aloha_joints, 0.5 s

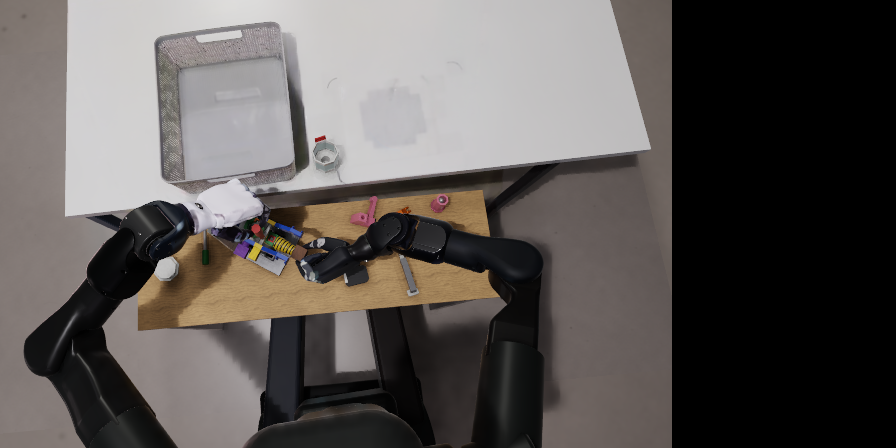R joints -59 -31 80 9 -120 -2 -48, 384 25 47, 42 52 -74, -84 53 -11, 28, tips -55 90 160, -59 137 172, -48 91 112, -66 101 104, -85 106 97. L joints -64 46 -46 -4 3 0 -53, 420 94 187, -24 -18 -96, 55 -84 2, 15, tips -5 98 162, -6 142 168, 13 109 112, 26 107 111, 47 108 113. Camera 208 -24 1061, 22 -3 -97, -16 -99 -1
[-1.123, 0.801, -0.795, -0.075, 0.044, 0.004, -0.917, 0.16, -0.005, 0.098, 0.162, -0.006, 0.142, 0.168, 0.013, 0.109, 0.112, 0.026, 0.107, 0.111, 0.047, 0.108, 0.113, -1.021, -0.547, 1.389, 0.158, -2.087, -0.030, -0.836, 0.30, -0.055, 0.090, 0.160, -0.059, 0.137, 0.172, -0.048, 0.091, 0.112, -0.066, 0.101, 0.104, -0.085, 0.106, 0.097]

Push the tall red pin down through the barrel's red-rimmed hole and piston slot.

[-1.119, 0.771, -0.845, -0.054, 0.075, 0.007, -0.866, 0.00, -0.005, 0.098, 0.162, -0.006, 0.142, 0.168, 0.013, 0.109, 0.112, 0.026, 0.107, 0.111, 0.047, 0.108, 0.113, -1.021, -0.547, 1.389, 0.158, -2.087, -0.030, -0.836, 0.00, -0.055, 0.089, 0.160, -0.059, 0.137, 0.172, -0.048, 0.091, 0.112, -0.066, 0.101, 0.104, -0.085, 0.106, 0.097]
